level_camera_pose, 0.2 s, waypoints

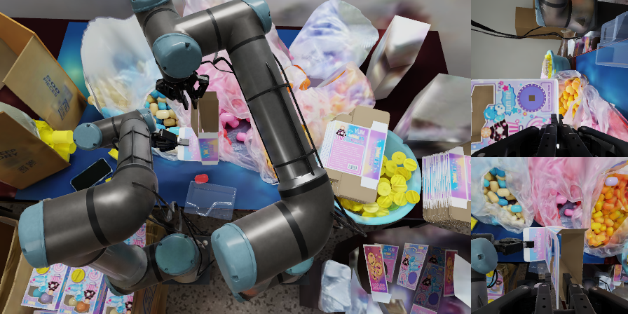R -119 751 456, 13 98 -15, 99 -13 1, 19. L -165 988 452, 98 17 -1, -17 98 0, 2. Camera 1209, 0 93 38, 100 0 0
R470688364513598485599487501019 L459747363598517499483598500002

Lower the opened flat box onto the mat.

R471688364512598485599488501001 L459747363598517499483598500000
